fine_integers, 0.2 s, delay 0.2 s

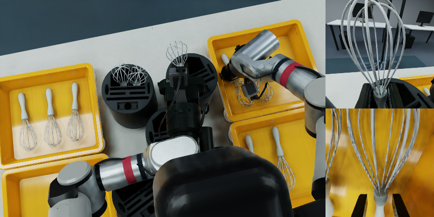R 462 -283 28, 11 -3 -99, -18 98 -5, 32. L 443 -73 258, 96 -18 -20, -16 -98 12, 20. Camera 146 41 1097, 23 -5 -97, -21 -98 0
46185,-28329,2816,-2840,30215,-628,3205,44329,-7260,25806,22882,-760,18505,2041

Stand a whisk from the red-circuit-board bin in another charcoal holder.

46277,-28315,2182,-2735,30161,-662,0,44261,-7296,25379,22889,-764,18520,6004
